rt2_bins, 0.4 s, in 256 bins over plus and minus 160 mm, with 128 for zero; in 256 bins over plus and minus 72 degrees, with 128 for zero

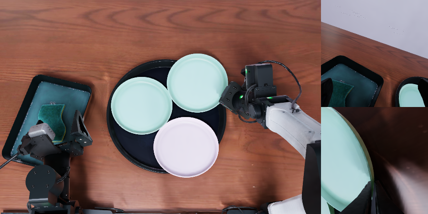R 353 -166 47, 43 29 -85, -37 -81 -46, 6. L 236 277 177, 98 13 -14, 17 -95 28, 98. Camera 24 38 890, 33 -1 -94, 1 -100 2

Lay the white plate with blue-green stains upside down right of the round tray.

0 133 123 165 128 129 128 255 128 128 128 128 128 128 1
